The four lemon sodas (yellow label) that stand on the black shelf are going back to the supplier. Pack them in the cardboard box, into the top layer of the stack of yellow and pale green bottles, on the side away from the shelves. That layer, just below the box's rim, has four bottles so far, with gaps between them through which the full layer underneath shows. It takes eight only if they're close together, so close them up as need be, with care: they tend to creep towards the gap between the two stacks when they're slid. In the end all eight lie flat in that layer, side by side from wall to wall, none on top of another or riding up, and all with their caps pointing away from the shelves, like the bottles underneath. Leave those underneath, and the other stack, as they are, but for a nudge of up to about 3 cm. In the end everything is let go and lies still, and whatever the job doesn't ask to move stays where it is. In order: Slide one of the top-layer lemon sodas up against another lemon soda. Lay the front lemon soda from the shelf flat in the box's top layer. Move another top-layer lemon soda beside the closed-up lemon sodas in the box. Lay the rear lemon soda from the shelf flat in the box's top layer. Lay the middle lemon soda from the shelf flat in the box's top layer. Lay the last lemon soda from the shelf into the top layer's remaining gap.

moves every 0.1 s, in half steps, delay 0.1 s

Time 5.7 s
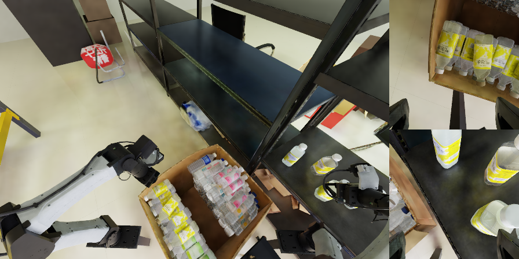C551 R634641294501577564600500499079 L458664308508598516576505436074

R565512480527508493500 L592584413479526506500
R564518487527510491500 L574572416481522506500
R562524493525512492500 L563564421484518504500
R537522500519508499500 L545548435487514505500
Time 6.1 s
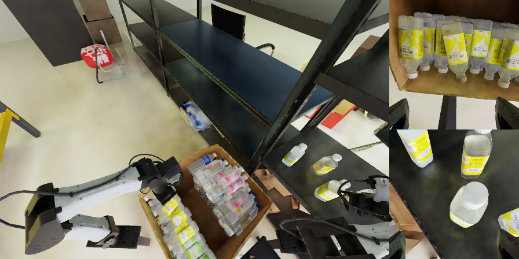C551 R647646290510571570599498488079 L471678294504600506564502423074

R512518504513506506500 L533540444489510504500
R501506508510502504500 L522528459493508503500
R500498506507502501500 L513520469493506505500
R500494506507502501500 L508510482494502502500
